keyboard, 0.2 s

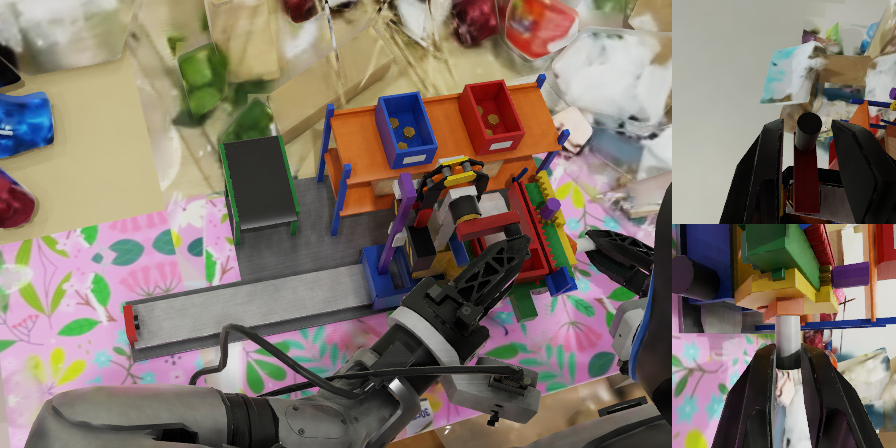R 313 644 316, -68 31 66, -6 -93 37, 12. L 185 515 240, 72 -13 69, 14 99 4, 27. Camera 715, 9 89 45, 100 -10 0

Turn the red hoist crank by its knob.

R> x4 L> d1 w1 x1
